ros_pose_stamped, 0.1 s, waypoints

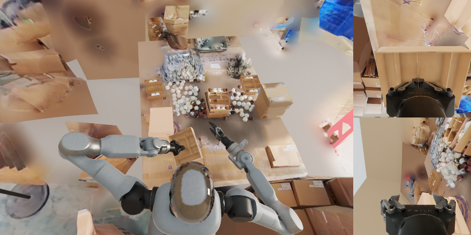R 485 -140 337, 77 63 -11, 3 -21 -98, 87. L 340 12 283, 30 -62 -73, 93 34 9, 2. Camera -108 40 1422, 51 3 -86, 7 -100 0
right_pose: {position: {x: 0.4853, y: -0.1402, z: 0.3367}, orientation: {x: -0.699, y: 0.255, z: -0.339, w: 0.576}}
right_gripper: {position: 0.0871}
left_pose: {position: {x: 0.3400, y: 0.0115, z: 0.2829}, orientation: {x: 0.545, y: 0.753, z: -0.175, w: 0.326}}
left_gripper: {position: 0.0020}

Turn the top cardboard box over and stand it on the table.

right_pose: {position: {x: 0.4861, y: -0.1408, z: 0.3360}, orientation: {x: -0.698, y: 0.253, z: -0.340, w: 0.577}}
right_gripper: {position: 0.0881}
left_pose: {position: {x: 0.3043, y: 0.0988, z: 0.1523}, orientation: {x: 0.583, y: 0.773, z: -0.126, w: 0.216}}
left_gripper: {position: 0.0000}
